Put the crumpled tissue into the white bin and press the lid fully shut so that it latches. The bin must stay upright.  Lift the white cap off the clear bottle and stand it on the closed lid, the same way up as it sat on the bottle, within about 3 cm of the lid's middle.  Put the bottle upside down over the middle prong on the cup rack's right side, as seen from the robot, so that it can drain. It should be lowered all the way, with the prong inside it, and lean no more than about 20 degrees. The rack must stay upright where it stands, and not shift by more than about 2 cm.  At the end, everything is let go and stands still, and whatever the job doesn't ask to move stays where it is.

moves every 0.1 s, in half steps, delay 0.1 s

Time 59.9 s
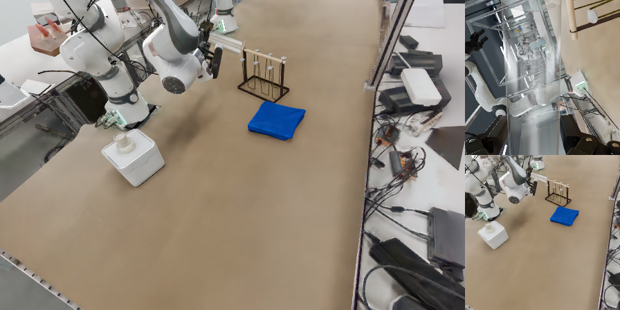C549 R472586485529501596474596507060e385493449

R539496482491510467490
R539496485489510466490
R541498488488510467490
R541500491487510469490
R540500492488510467490
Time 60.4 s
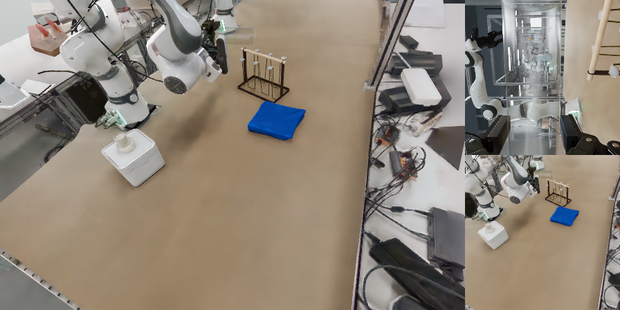C549 R483585481538501592506600497060e387494448

R541504491488510467490
R541506494485510467490
R543504495484510469490
R541502497484510469490
R541506497484510469490
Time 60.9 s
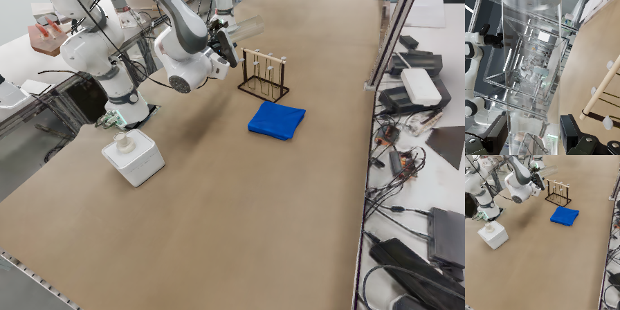C549 R494586479547501588535592481060e390495448

R540508498484510469490
R538506502484510469490
R538506502482510470490
R538506502482510470490
R535506502481510471490
